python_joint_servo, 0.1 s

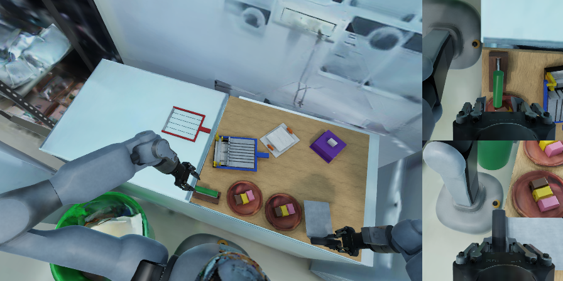R joints -65 -49 4 114 55 26 -58, 255 -342 125, -15 37 -92, 97 23 -7, 24. L joints 59 39 -30 -126 108 -16 -55, 291 181 180, 0 -46 -89, 100 4 -2, 45. Camera 104 57 1068, 39 14 -91, 33 -95 0
right.servo_j([-1.137, -0.853, 0.072, 1.989, 0.953, 0.462, -1.010])
right.gripper.move(0.024)
left.servo_j([1.035, 0.688, -0.519, -2.206, 1.878, -0.282, -0.955])
left.gripper.move(0.045)

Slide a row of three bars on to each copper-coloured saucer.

right.servo_j([-1.160, -0.802, 0.039, 1.969, 0.905, 0.441, -0.917])
right.gripper.move(0.000)
left.gripper.move(0.046)
